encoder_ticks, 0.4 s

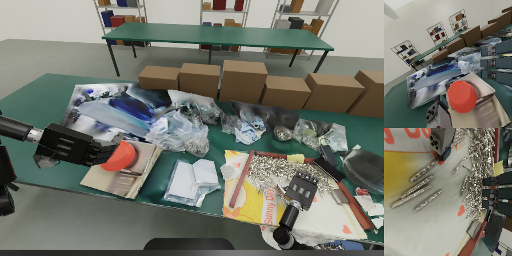R joints 97 -69 -115 -34 89 -79 -44, 452 -533 27, 9 -14 -99, -18 97 -16, 114, tips -113 -42 143, -163 -175 128, -136 -195 128, -110 -215 123. L joints -92 -43 -143 114 -106 -125 -64, 478 410 385, 90 30 -33, 31 -95 -2, 114, tips -112 41 144, -161 174 129, -136 197 129, -109 215 122. Torso joints 104. Base. Camera 42 0 884, 72 -1 -70, 0 -100 1
3146,1265,734,1662,3064,1151,1545,114,-113,-42,143,-163,-175,128,-136,-195,128,-110,-215,123,998,1556,421,3347,846,630,1325,114,-112,41,144,-161,174,129,-136,197,129,-109,215,122,104,0,0,2048

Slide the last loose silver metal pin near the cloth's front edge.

3137,1267,734,1655,3063,1149,1548,114,-113,-42,143,-163,-175,127,-136,-195,128,-109,-214,123,998,1556,421,3347,846,630,1325,114,-112,41,144,-160,174,130,-136,197,129,-109,215,122,104,0,0,2048
